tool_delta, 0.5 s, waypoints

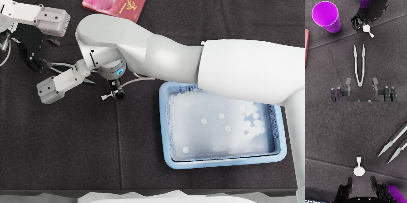R -71 806 242, 0 100 1, -37 -1 93, 38. L -211 743 301, 40 91 -11, -24 -1 -97, 45. Camera 846, 2 97 25, 100 -2 0

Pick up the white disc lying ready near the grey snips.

R498497528501499499499 L500500500500500500499
